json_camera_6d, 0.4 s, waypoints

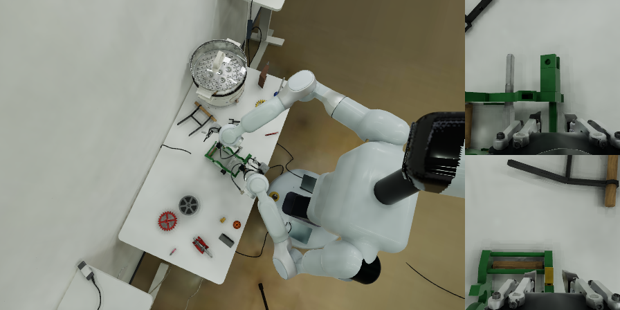R -70 -64 1319, -21 6 97, 62 -76 18, 35. L 53 61 1313, -17 -22 96, 73 63 28, 27. Camera 1336, 0 -23 -97
{"right": {"position": [-0.070, -0.064, 1.319], "rotation": [-0.756, -0.642, -0.127, 0.619, -0.764, 0.183], "gripper": 0.035}, "left": {"position": [0.053, 0.061, 1.313], "rotation": [0.665, -0.745, -0.054, 0.727, 0.629, 0.276], "gripper": 0.027}}

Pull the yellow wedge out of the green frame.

{"right": {"position": [-0.071, -0.062, 1.331], "rotation": [-0.759, -0.639, -0.127, 0.616, -0.767, 0.181], "gripper": 0.033}, "left": {"position": [0.052, 0.060, 1.323], "rotation": [0.664, -0.745, -0.056, 0.728, 0.629, 0.273], "gripper": 0.025}}
